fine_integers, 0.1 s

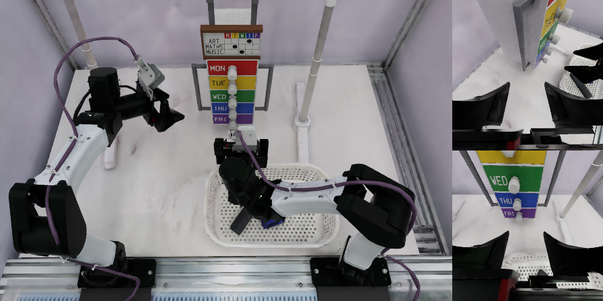R 308 -28 173, 99 -4 -10, -4 -100 2, 80. L 391 156 235, 53 -79 -30, -83 -55 -1, 79. Camera -175 0 944, 51 2 -86, 0 -100 -2
30826,-2815,17323,23020,-339,20780,7977,39126,15593,23499,19060,-10340,14015,7907

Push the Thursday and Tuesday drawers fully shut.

30552,-3135,17891,23021,-536,20871,8048,37798,15832,23320,18880,-10489,13778,7988
